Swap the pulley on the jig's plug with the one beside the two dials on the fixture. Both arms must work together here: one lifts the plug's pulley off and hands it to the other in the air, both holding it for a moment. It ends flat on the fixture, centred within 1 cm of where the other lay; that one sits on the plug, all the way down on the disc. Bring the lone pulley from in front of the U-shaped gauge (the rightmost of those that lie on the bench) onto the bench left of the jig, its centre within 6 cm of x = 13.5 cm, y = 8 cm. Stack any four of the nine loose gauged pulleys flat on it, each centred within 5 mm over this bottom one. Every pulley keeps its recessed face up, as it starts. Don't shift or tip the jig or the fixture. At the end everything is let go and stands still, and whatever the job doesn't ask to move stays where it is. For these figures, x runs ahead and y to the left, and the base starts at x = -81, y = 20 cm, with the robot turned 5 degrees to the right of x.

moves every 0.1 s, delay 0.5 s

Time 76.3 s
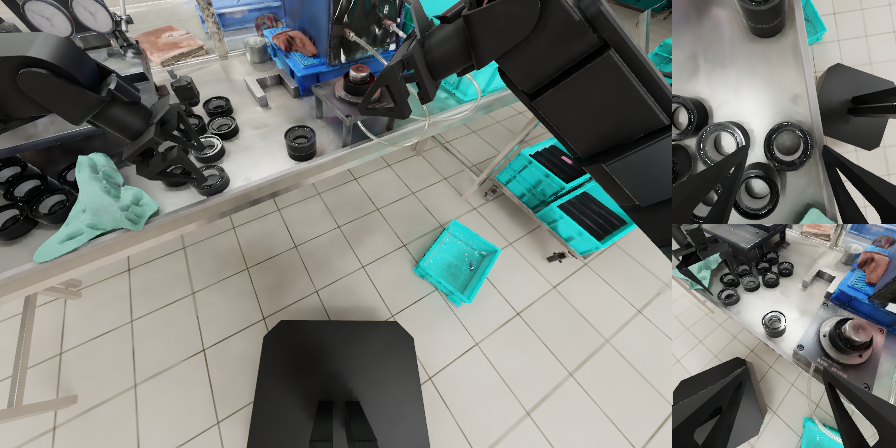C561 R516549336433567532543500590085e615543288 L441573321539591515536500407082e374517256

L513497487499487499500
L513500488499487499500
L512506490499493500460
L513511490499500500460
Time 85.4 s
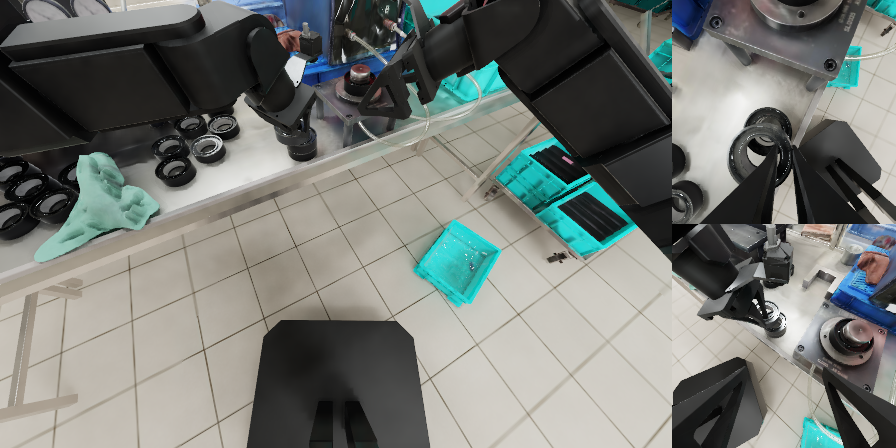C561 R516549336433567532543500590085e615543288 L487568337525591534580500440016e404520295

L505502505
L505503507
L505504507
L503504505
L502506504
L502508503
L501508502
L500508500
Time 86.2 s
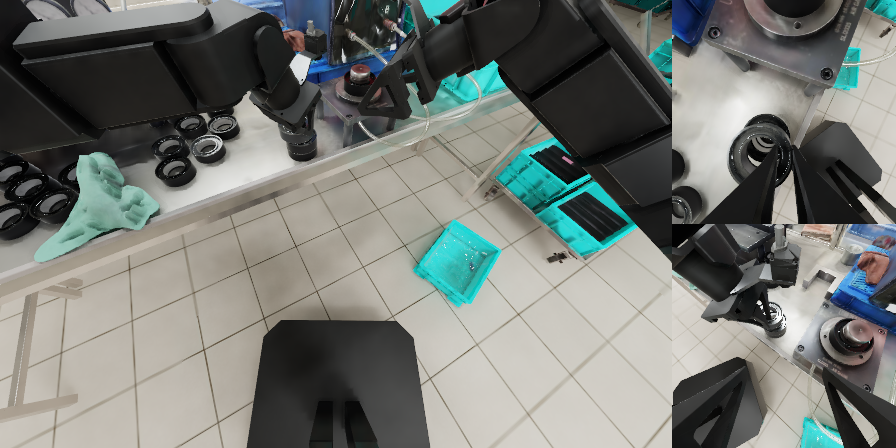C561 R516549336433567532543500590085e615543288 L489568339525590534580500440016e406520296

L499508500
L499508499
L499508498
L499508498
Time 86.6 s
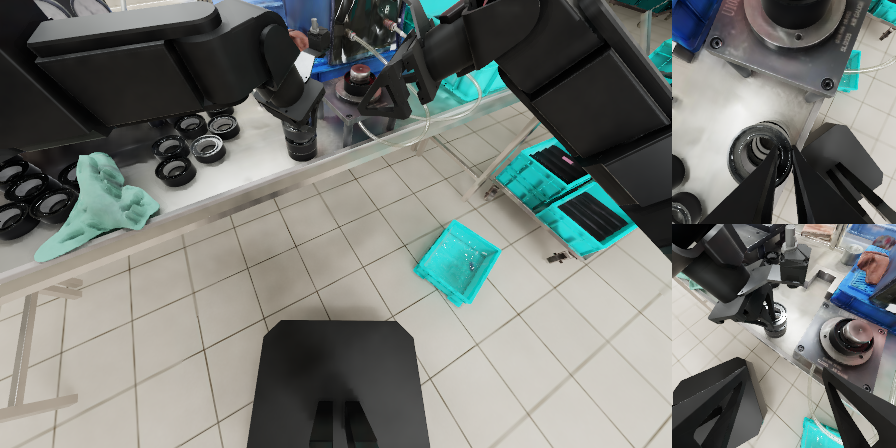C561 R516549336433567532543500590085e615543288 L491568341526590535580501440016e407520297

L499507498
L499507498
L500505499
L500503500
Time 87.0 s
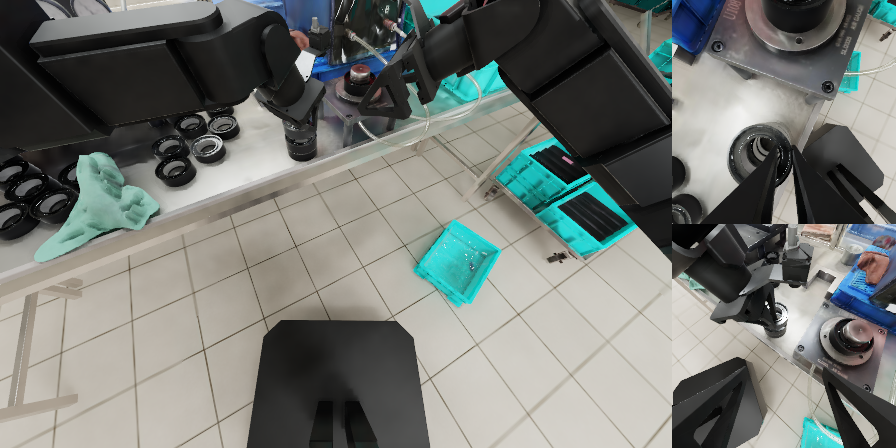C561 R516549336433567532543500590085e615543288 L491568341526590536580501440016e407520297

hold
hold
hold
hold
hold
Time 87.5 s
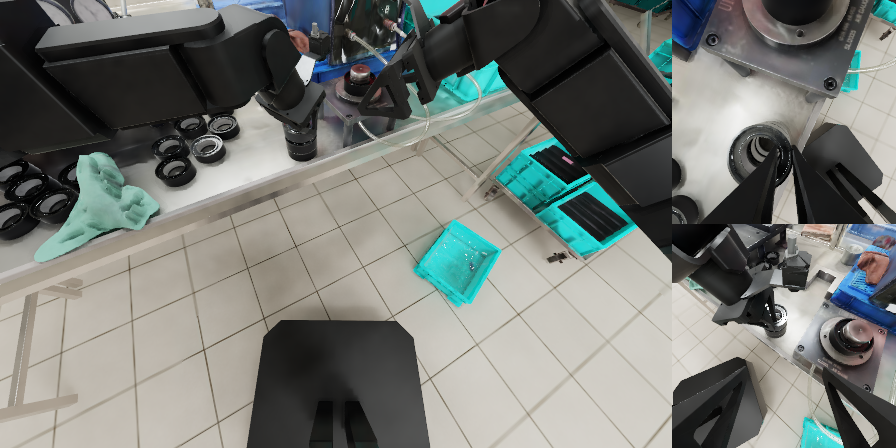C561 R516549336433567532543500590085e615543288 L491569341526590535580500440016e407521297

L500501500
hold
L500502500
hold
L500501500500500500522
L500500500500500500522
L500500500500500500517
hold
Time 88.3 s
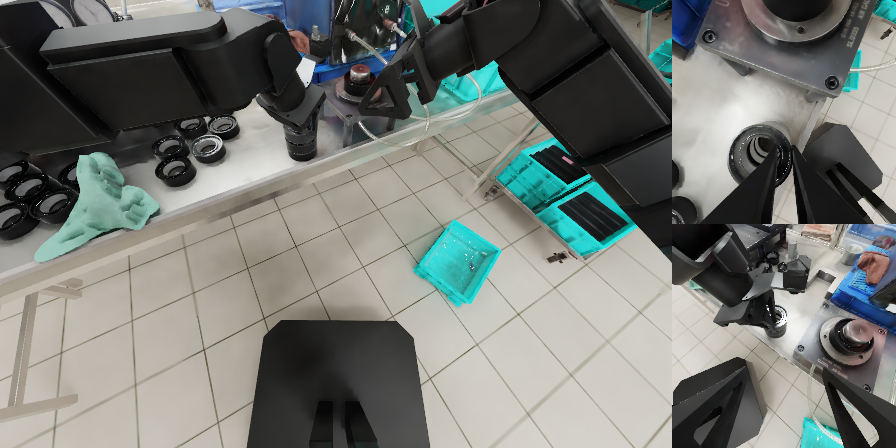C561 R516549336433567532543500590085e615543288 L491570341526590535580500440016e407521297

hold
hold
hold
L500495499
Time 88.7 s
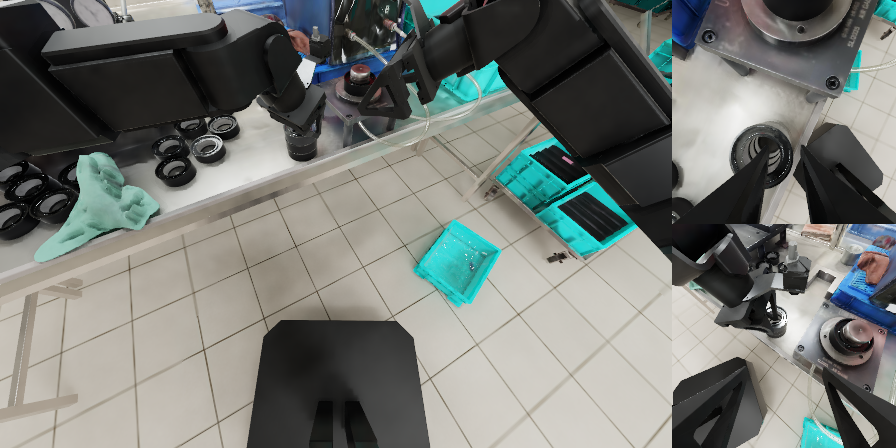C561 R516549336433567532543500590085e615543288 L491570341526590535580500440035e407522297

L500490499
L500477500
L500465500
L493461500503498499500
L485466498502496499500
L473481490500495500500
L462489491502491500500
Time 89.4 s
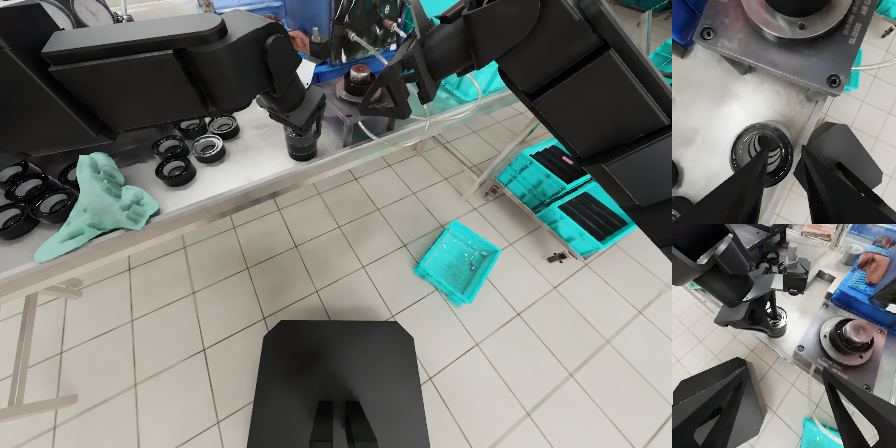C561 R516549336433567532543500590085e615543288 L490570340525591533580500440036e407521297

L463494490501492500500
L467497488501493499500e475490477
L465499489501492499500e475491476
L461498488501492501500
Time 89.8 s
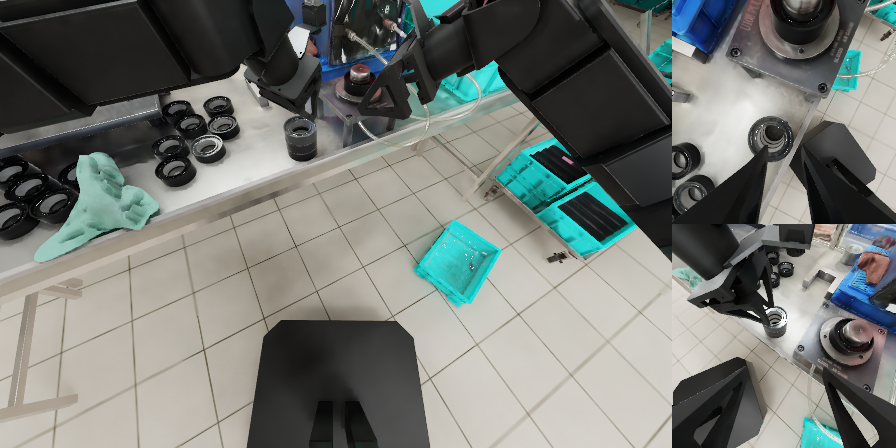C561 R516549336433567532543500590085e615543288 L487560340523591534582500443036e405516295

L462500489501491501500
L464503487500492501500
L464505487500492500500
L462508487500491500500
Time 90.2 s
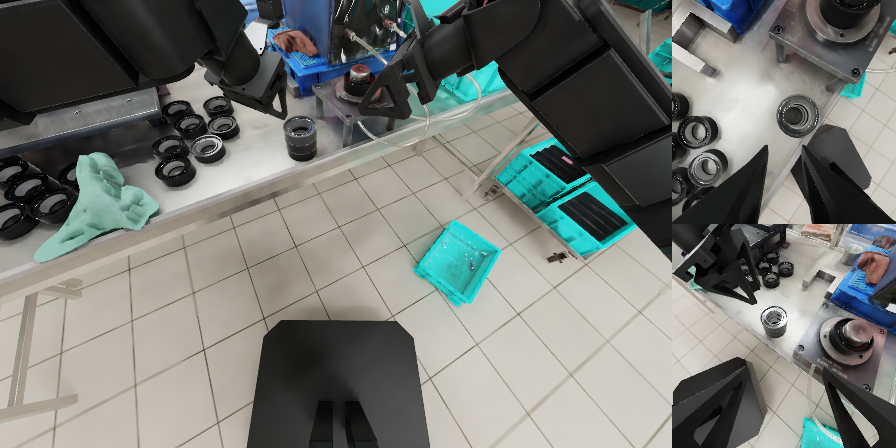C561 R516549336433567532543500590085e615543288 L474559338520590537589499454036e396514288

L462508486499491500500
L464506486499492500500
L464506487500492500500
L463507486500491500500
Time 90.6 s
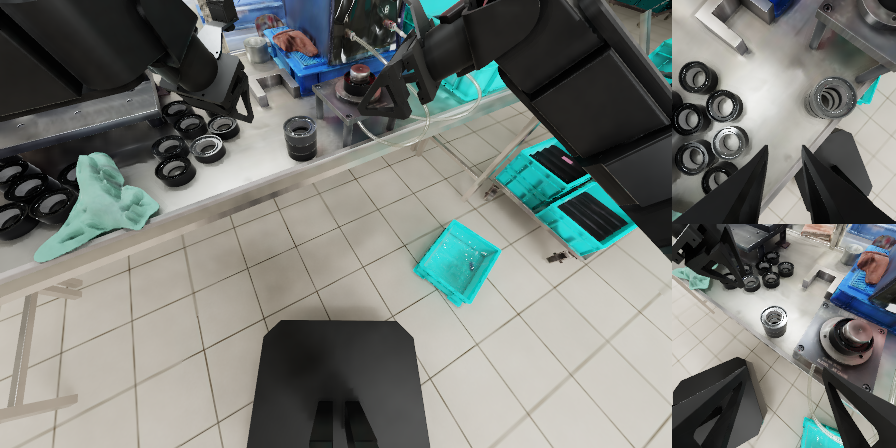C561 R516549336433567532543500590085e615543288 L459559335515590541594500466036e387513278

L464507486499491500500
L465508486499491500500
L469508488500492499500
L473508489499494499500
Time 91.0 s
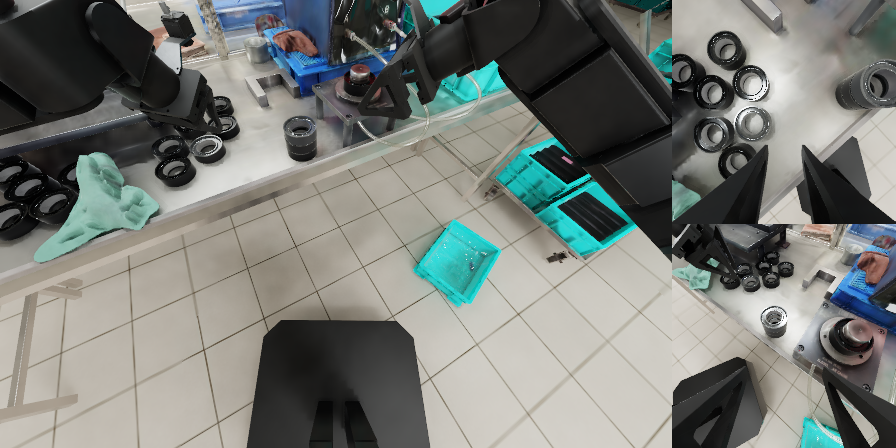C561 R516549336433567532543500590085e615543288 L445563332509590542597501478036e380514268

L482504492499496500500
L488505495500496500540
L491509496501497500540
L490511495499497500539
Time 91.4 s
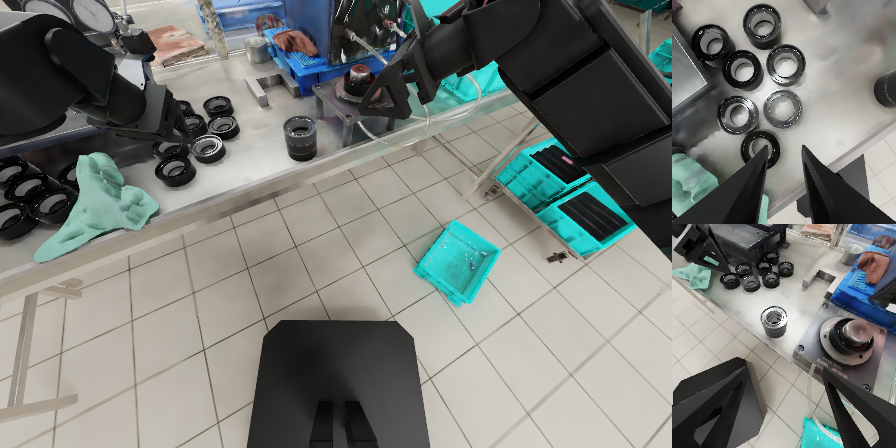C561 R516549336433567532543500590085e615543288 L431567329504590543599501490036e375514258

L490509495499498500520
L491507497500498500508e497505492
L490505496499497500500e497505492
L493504498
